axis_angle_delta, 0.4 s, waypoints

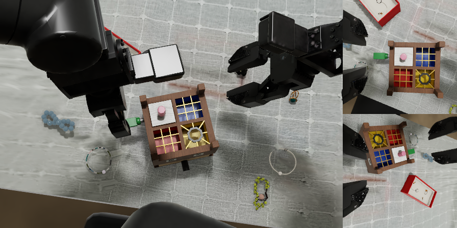R 421 -44 182, -3 62 -78, 100 6 1, 41. L 332 163 178, 1 -5 -100, -94 -35 0, 42. Camera 154 39 867, 26 4 -97, 14 -99 0

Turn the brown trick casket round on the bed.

right position: 1.2 3.6 -1.4; rotation: -0.43 -0.06 0.90 19.4; gripper: 4.0
left position: 0.1 0.0 0.0; rotation: 0.57 0.31 0.76 0.2; gripper: 4.2
